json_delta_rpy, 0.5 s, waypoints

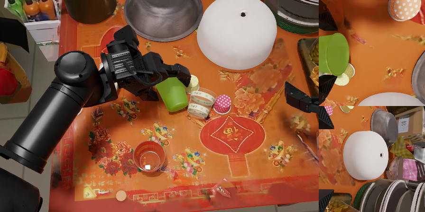R 482 -344 149, 78 22 -58, 27 -96 0, 108. L 533 -44 29, 9 -43 -90, 18 -88 44, 85. Camera 152 23 782, 41 -4 -91, -9 -100 0

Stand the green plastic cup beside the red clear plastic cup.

{"left": {"position": {"x": 0.3, "y": -1.3, "z": 1.6}, "rotation": {"roll": 0.0, "pitch": -0.3, "yaw": 0.0}, "grip": 0.57}}
